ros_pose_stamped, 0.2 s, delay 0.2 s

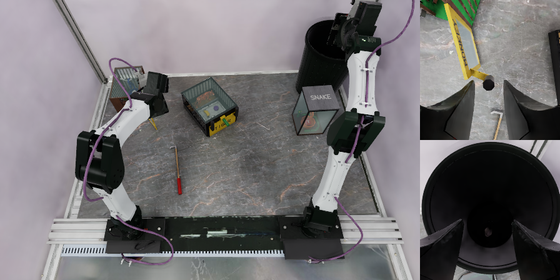R 599 -446 330, 90 -21 -39, -22 -97 0, 60. L 429 250 144, 62 28 -73, 38 -92 -2, 34. Camera -176 1 949, 50 4 -86, 0 -100 -4
right_pose: {position: {x: 0.5991, y: -0.4455, z: 0.3299}, orientation: {x: 0.828, y: -0.093, z: 0.550, w: 0.064}}
right_gripper: {position: 0.0598}
left_pose: {position: {x: 0.4294, y: 0.2498, z: 0.1445}, orientation: {x: -0.913, y: -0.177, z: -0.358, w: 0.082}}
left_gripper: {position: 0.0338}

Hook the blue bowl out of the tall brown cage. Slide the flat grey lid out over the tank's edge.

right_gripper: {position: 0.0605}
left_pose: {position: {x: 0.4270, y: 0.2823, z: 0.1802}, orientation: {x: -0.858, y: -0.102, z: -0.501, w: 0.044}}
left_gripper: {position: 0.0344}
